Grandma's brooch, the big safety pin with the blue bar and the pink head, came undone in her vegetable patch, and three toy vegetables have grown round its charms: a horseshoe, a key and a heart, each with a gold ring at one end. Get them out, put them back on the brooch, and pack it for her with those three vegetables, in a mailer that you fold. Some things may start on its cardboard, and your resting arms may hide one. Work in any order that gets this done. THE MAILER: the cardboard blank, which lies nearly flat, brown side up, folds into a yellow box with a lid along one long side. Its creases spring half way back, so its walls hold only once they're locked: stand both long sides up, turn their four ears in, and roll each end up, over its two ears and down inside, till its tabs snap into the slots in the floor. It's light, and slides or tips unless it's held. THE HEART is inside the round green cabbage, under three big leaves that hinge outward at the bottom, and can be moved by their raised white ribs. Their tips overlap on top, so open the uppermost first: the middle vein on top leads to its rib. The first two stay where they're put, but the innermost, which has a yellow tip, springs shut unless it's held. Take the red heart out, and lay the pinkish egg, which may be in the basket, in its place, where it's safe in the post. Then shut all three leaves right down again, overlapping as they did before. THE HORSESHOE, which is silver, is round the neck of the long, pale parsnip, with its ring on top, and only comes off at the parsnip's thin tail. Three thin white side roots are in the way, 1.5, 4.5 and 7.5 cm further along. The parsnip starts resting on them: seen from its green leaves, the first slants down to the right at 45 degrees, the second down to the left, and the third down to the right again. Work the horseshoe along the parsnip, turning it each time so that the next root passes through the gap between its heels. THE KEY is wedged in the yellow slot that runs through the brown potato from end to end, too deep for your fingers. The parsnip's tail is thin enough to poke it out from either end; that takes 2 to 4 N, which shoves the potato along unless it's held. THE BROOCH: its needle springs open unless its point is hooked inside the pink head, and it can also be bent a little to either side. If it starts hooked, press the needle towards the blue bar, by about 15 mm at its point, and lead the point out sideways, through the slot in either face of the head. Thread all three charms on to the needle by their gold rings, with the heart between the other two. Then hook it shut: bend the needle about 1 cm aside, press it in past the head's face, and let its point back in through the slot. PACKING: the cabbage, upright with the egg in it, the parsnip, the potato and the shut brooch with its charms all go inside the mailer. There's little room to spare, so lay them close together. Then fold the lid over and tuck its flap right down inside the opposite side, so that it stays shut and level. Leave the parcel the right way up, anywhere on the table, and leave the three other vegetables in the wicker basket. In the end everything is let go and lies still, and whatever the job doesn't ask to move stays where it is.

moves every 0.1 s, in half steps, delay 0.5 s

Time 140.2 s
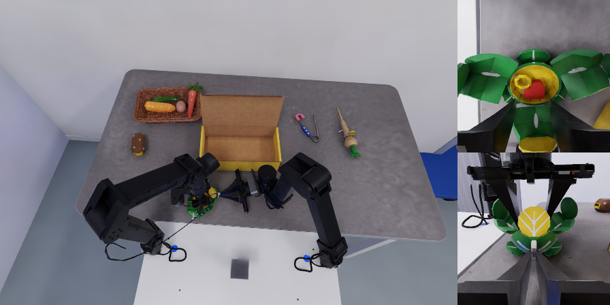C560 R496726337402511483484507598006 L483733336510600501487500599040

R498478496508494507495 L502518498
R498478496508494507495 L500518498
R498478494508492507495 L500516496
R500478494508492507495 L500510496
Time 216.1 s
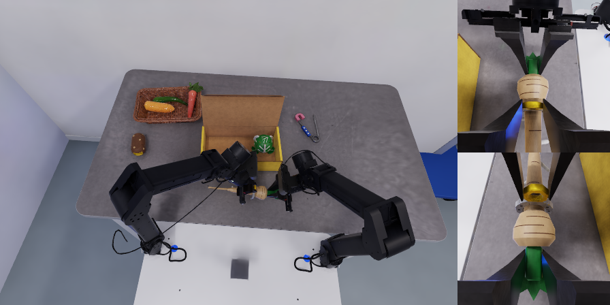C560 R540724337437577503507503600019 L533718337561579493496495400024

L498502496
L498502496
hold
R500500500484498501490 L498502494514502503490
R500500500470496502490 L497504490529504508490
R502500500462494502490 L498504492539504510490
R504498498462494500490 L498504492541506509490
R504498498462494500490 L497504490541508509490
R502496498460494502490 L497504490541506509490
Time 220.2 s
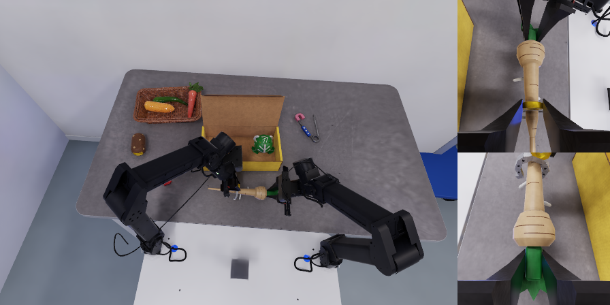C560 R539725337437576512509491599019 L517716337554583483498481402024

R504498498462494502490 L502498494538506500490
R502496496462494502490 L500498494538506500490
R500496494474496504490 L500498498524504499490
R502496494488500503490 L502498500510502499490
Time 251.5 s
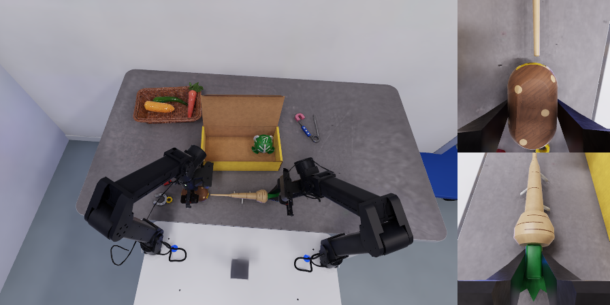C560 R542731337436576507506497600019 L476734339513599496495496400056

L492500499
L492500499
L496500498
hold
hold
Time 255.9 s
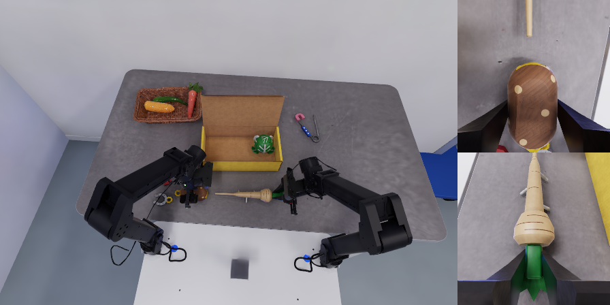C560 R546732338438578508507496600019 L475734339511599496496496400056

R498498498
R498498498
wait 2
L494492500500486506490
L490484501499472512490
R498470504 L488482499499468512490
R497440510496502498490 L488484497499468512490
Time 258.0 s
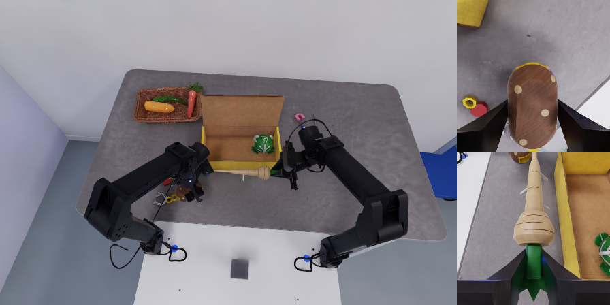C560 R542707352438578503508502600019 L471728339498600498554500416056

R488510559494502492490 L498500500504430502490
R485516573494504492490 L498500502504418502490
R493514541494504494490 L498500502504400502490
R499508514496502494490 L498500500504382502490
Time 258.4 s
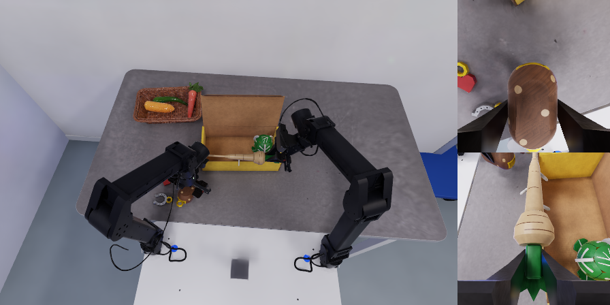C560 R538705364439579500509506599019 L471728340498600498588501452056

R502504502 L498500500506372502490
R502506502 L498500500506370504490
R502508500 L518506503500402498490
R502508500 L538510504496436492490
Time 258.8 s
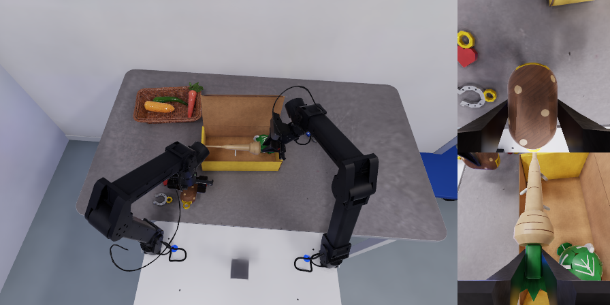C560 R535706375441580499510509599019 L471728340498600498600502494056

R502508502 L532506504498468492490
R502506502 L530504504500476492490
R502506500 L528504504498476494490
R502506500 L532506504498478492490
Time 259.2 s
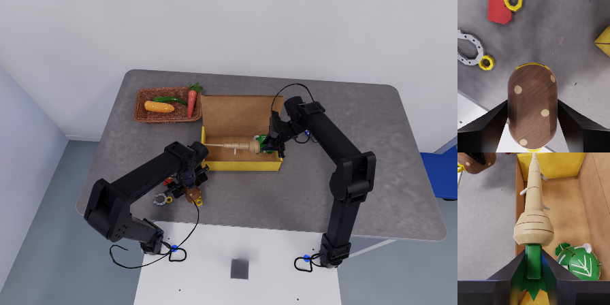C560 R535706376441581498510510599019 L472728341499600499577502564056

R502506502 L518504503498486496490
R502506502 L516504501498488496490
R502506502 L516502503498488498490
R502506502 L516502503498488496490
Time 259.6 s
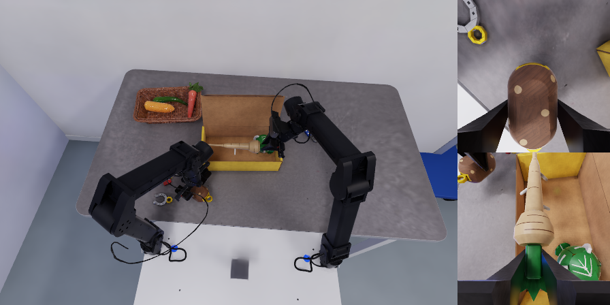C560 R535706376441581498510510599019 L478729341505600497559500580056

R502506500 L514504503498488496490
R502508502 L514504501498488498490
R502508502 L514504501498488498490
R502506502 L512502501500492498490
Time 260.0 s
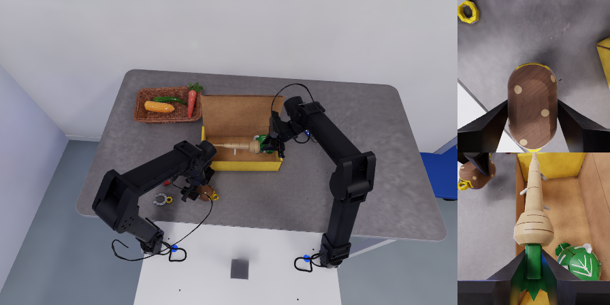C560 R535706376441581498510510599019 L482730342509599495551500586056

R502508500 L506502502
R504508502
R502508502
R502506502
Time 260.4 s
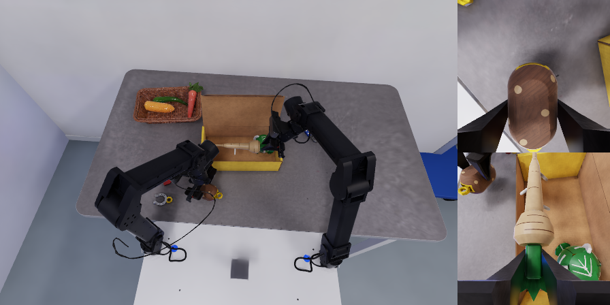C560 R535706376441581498510510599019 L485730342512599494545500589056

R502506502
R502506502
R502506502
R502506502
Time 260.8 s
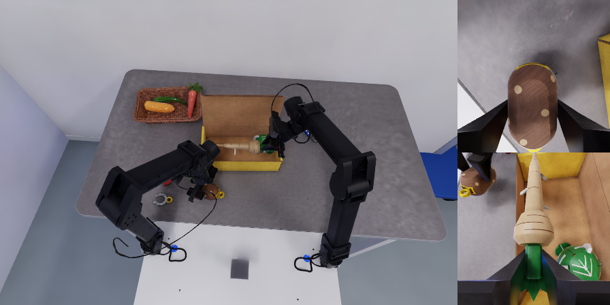C560 R535706376441581498510510599019 L487730342513599494542500591056

R502506500
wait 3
R500530500
R500558502500500502490
R500568506
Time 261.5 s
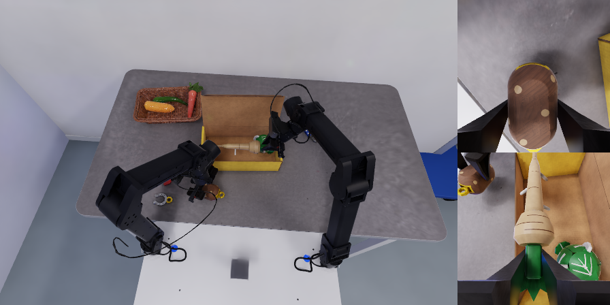C560 R535707376442582498511510599019 L487730342513599494542500591056

R499558510504498504490
R499540510506498504490
R498532506504498504490
R498528504
R498526504
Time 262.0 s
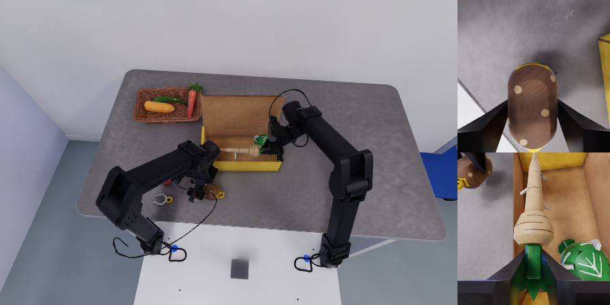C560 R535714375443582497511512599019 L487730342513599494542500591056

R498516504
R498510504
R498512502
R500514502
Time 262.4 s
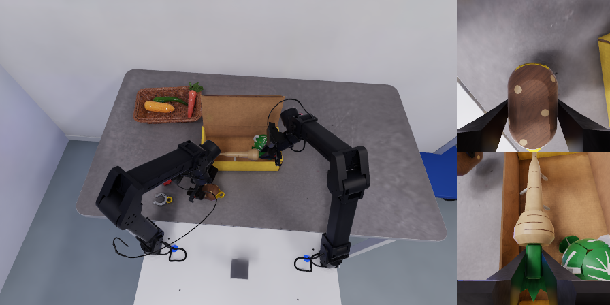C560 R535722376442582497510510599019 L487730342513599494542500591056

R500516498
R500518496
R502520494
R501520492
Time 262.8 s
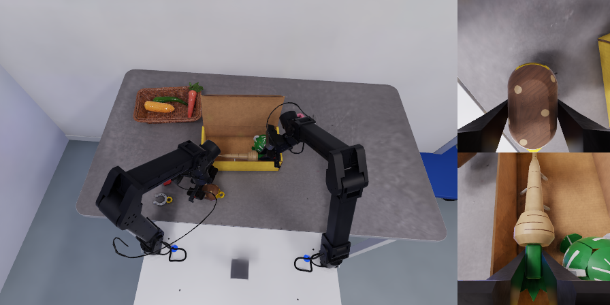C560 R535726376442582498510510599019 L487730342513599494542500591056

R503518490
R503518490
R505520490
R505518490
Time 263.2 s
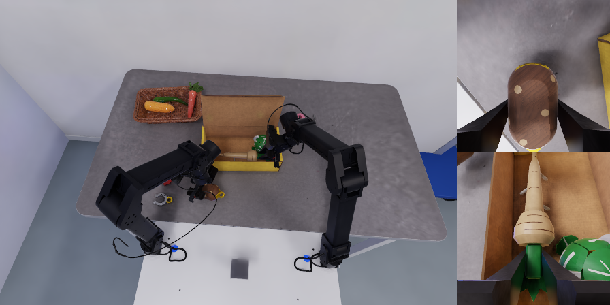C560 R535726377440580500510508599019 L487730342513599494542500591056

R503518490
R503518490
R503518490
R503520490
R505518490
R505518490
R505520490
R503518490
R503518490496500496514
R505518490496500496509
R505520490496500496506
R509524489496500492500
R509524489496500492500
R509524489496500492500
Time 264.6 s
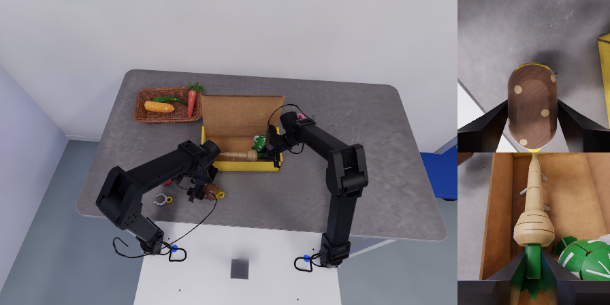C560 R535726378440580500510507599019 L487730342513599494542500591056

R509494489496500492500
R509464489495500490500
R507424492496498492500
R504394498
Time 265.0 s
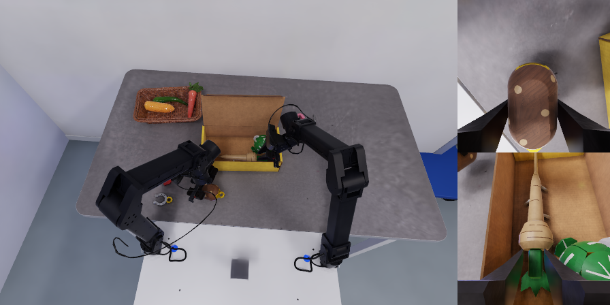C560 R534726378438578500510508599026 L487730342513599494542500591056

R488428471500506496500
R472470442500512494500
R467494446500512494500
R467502456504516494507
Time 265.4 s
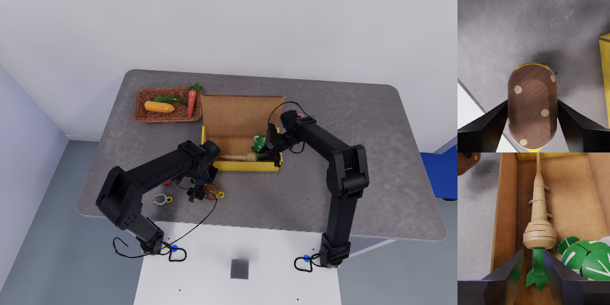C560 R534721377440580498510510599026 L487730342513599494542500591056

R467508454504518494507
R461508448506518494500
R476504473506514498500
R476504473506514498500
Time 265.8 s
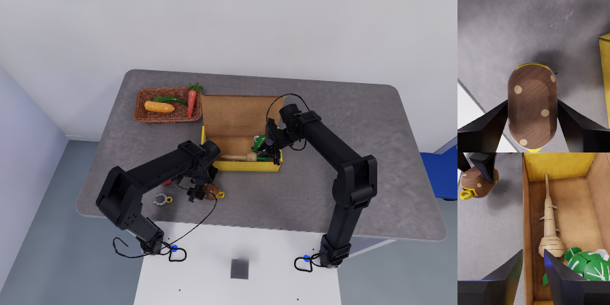C560 R530709370441580500512509599026 L487730342513599494542500591056

R470508462506516496500
R459506446506516496500
R476502473506514498500
R476504475506516498506
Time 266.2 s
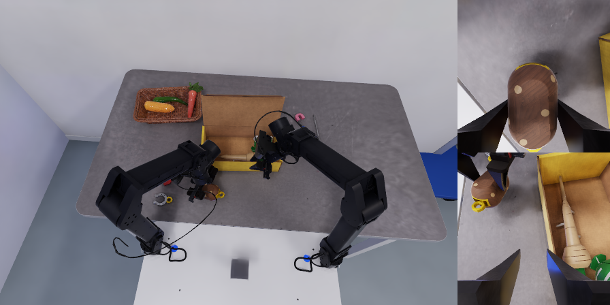C560 R523710359443582505520508598033 L487730342513599494542500591056

R470506464506518498506
R461504454506518498500
R474502476506516500500
R481502483506516500500
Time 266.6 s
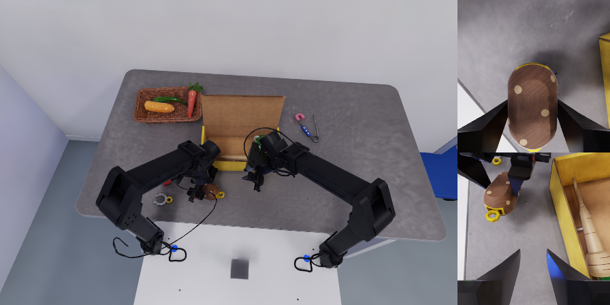C560 R517712350445583510526506596033 L487730342513599494542500591056

R483502483506516500500
R483500481506514500500
R485498489504512500500
R490498493504510500500
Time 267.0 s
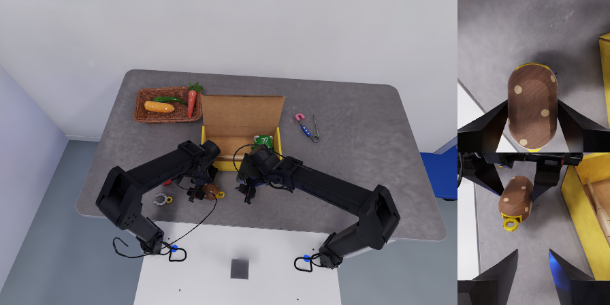C560 R510713340447583515534505594038 L487730342513599494542500591056

R492498497506508500500
R492498499506508500500
R492496499506508502500
R494498498506508502500
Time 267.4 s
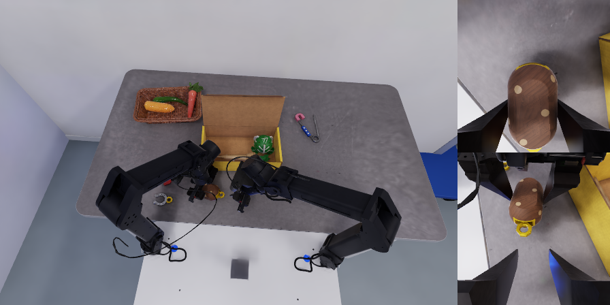C560 R507714336448584518539504592038 L487730342513599494542500591056

R494498498506508500500
R496496504504506500500
R499496508504504500500
R501496510504504500500
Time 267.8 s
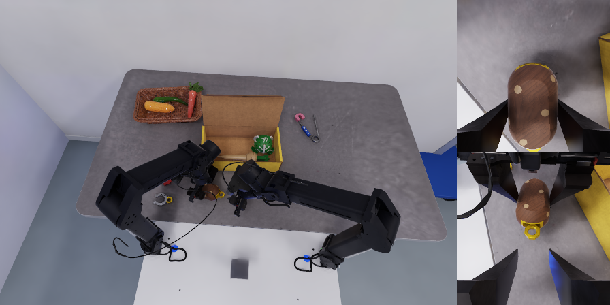C560 R505714333449584520541503591038 L487730342513599494542500591056

R501496510504504500500
R501496510504504500500
R503498510504504500500
R503498510
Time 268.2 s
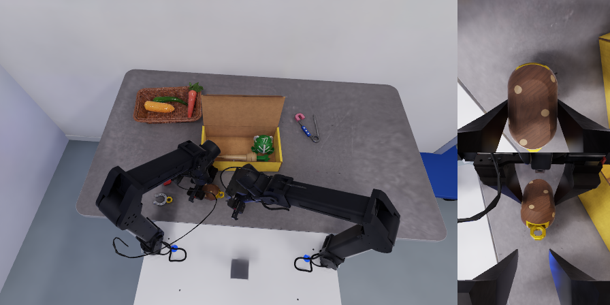C560 R504715331450584521543503590038 L487730342513599494542500591056

R503498510
R503498510
R503498510
R503498510
R502498508
R500498506
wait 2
R489512509502500502500
R479524513
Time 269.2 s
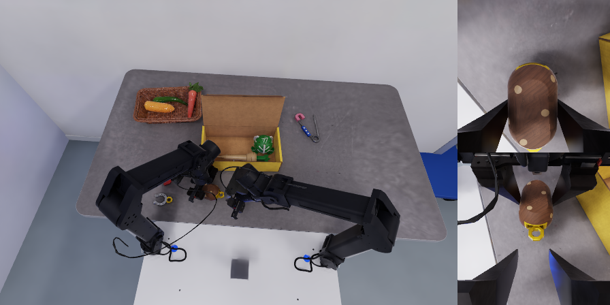C560 R504714332450584523544502590038 L487730342513599494542500591056

R479526511500500504500
R483520509
R484516507
R484516505500498502500
R486514505
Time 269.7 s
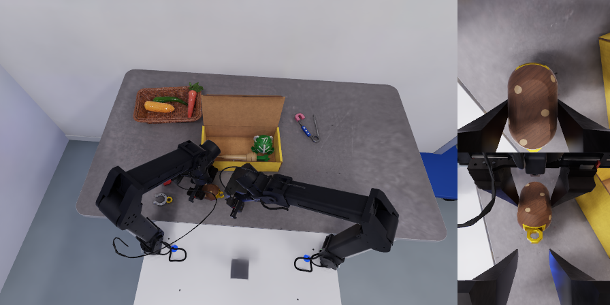C560 R503716333450583523544502590038 L487730342513599494542500591056

R486512503500496504500
R488508503
R490508503
R490512505
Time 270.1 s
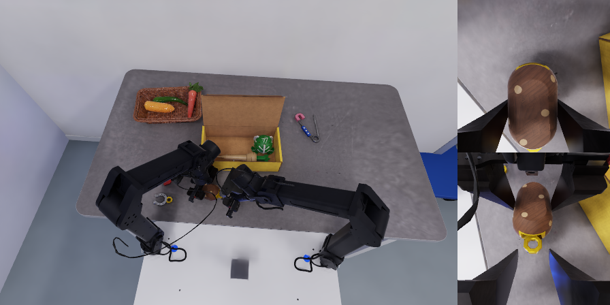C560 R500720335449583524545502589038 L487730342513599494542500591056

R492508502500498502462
R496502500500498502462
R498498500500498502476
R498498502500500502477
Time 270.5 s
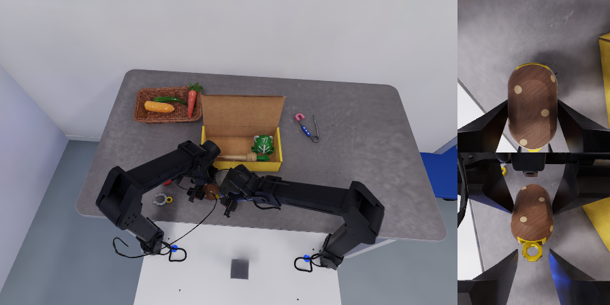C560 R498722336448582524544503590038 L487730342513599494542500591056

R498498500500498502477
hold
hold
hold
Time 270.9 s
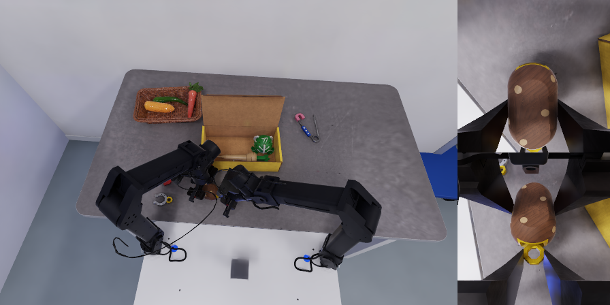C560 R497723336447582523544503590024 L487730343513599495541499591056

hold
R514494495
R527488488
R537486486
R541486485 L494500502
R529492490 L494502502
R525494490 L494502502
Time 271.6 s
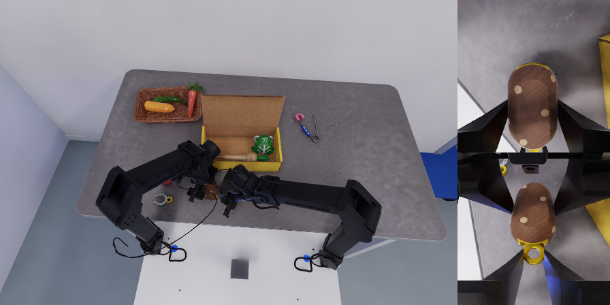C560 R497723336447582522543504590024 L487730342513599494541500591056

R527494490 L492502502
R527494490 L496502502
R517498491
R515500491
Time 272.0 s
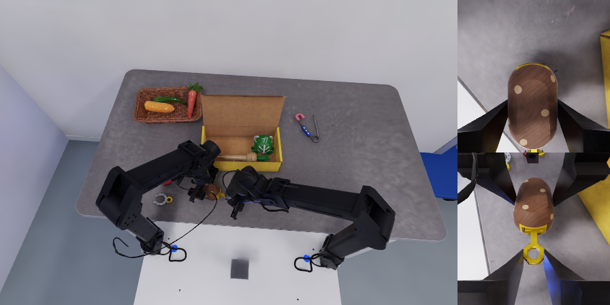C560 R503720333446581522543504590024 L488730342515599494542500591056

R515498491
R517498491
R517498491
R517498489
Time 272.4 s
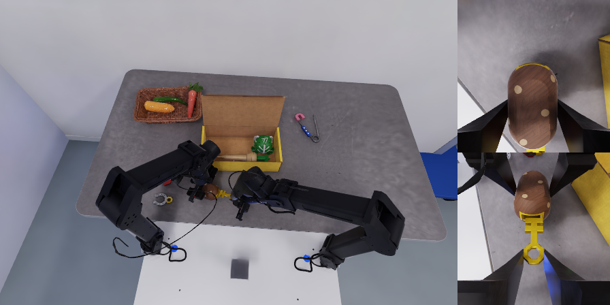C560 R507719332446581523543504590024 L486730342512599494542500591056

R513500489
R508502494
R504502496
R504502496
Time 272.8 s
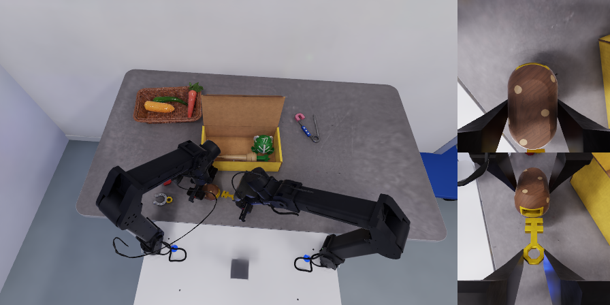C560 R510718331446581523543503590024 L486730342512599494542500591056

R504502496
R502502496
R502502494
R502502494
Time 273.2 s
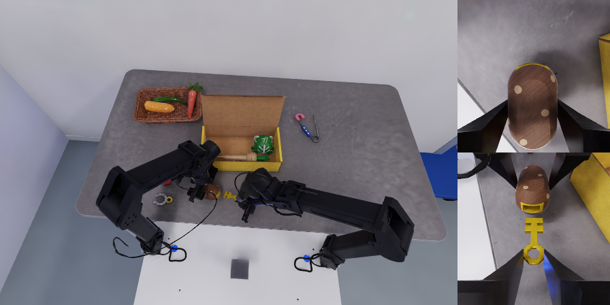C560 R511718331446581523543503590024 L487730342513599494542500591056

R502502496
R502500496
R502500494
R502502496
R502500496
R502500496
R502500496 L483480515502490504490
R502502496 L468460532506480506490
R502502496 L464456534508478507490
L484454539513484509490
L503448546517488511490
R502500496 L509444554521490513490
L510454558521488513490
L512462563521486515490
L514466565521486513490
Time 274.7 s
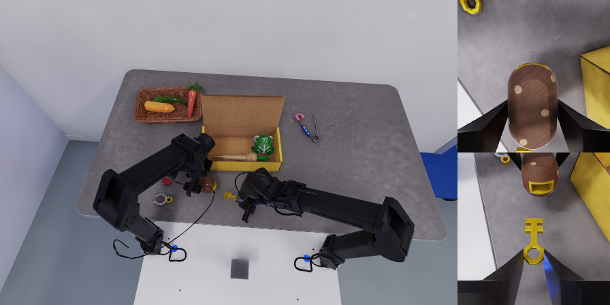C560 R512718330446581523543503590024 L482724348511599499533497594056

R483520509504496508490 L516478571523486513490
R465538520507494516490 L517488575523484513490
R456542527509492521490 L517494575523484511490
R448538529512490525490 L517498575525484508490
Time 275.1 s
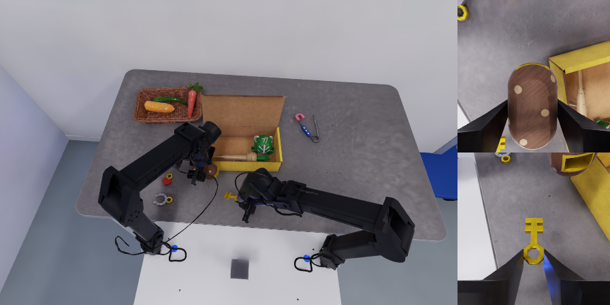C560 R512718330446581523543504590024 L484715359504599512527488595056

R442536530514488525490 L519502573524484506490
R445532525513490523490 L516506569522484507490
R461516518511492517490 L511500549518488505490
R481512511507496510490 L508502540516490505490
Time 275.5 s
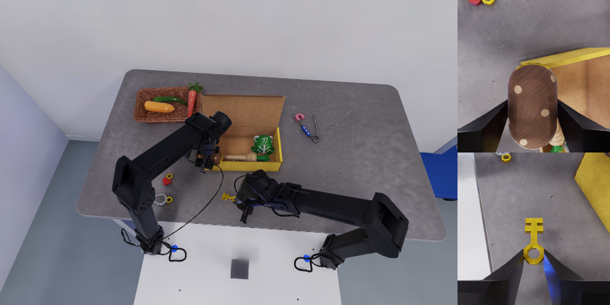C560 R509723332442578522541504591024 L488712372496597523520478596056

R492514506504498506490 L508504538516492503490
R496518504 L508508538514492503490
R496516504 L506504534512492503490
R496512504 L504502528512494503490
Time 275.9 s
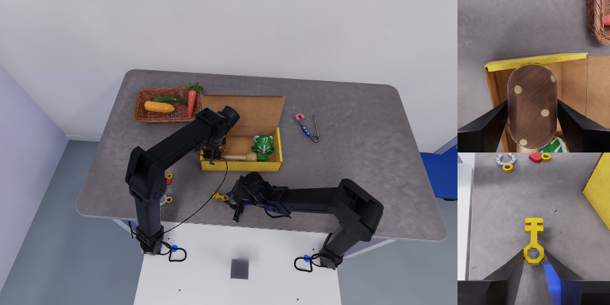C560 R500731336431569523534504594024 L491713384490594534512467594056

R498510502 L503500522510494503490
R500510500 L503500522510494503490
R500510500 L503502520508496503490
R498512502 L503500522510496503490
